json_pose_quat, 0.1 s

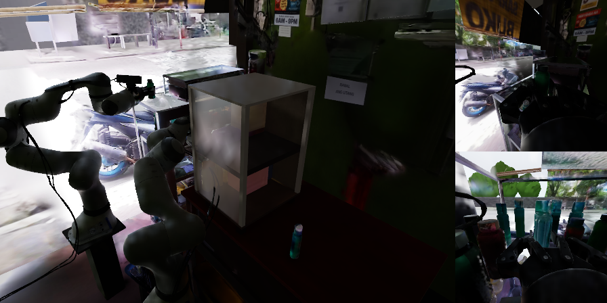R 579 401 54, -4 100 -1, 100 4 0, 49. L 430 398 306, 88 47 0, 47 -88 0, 37. Camera -330 -889 677, 64 61 -46, 69 -72 0
{"right": {"position": [0.579, 0.401, 0.054], "rotation": [0.507, -0.492, -0.512, -0.488], "gripper": 0.049}, "left": {"position": [0.430, 0.398, 0.306], "rotation": [0.171, -0.686, -0.169, -0.686], "gripper": 0.037}}

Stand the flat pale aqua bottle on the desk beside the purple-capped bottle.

{"right": {"position": [0.579, 0.401, 0.056], "rotation": [0.506, -0.493, -0.510, -0.491], "gripper": 0.008}, "left": {"rotation": [0.171, -0.687, -0.169, -0.686], "gripper": 0.000}}
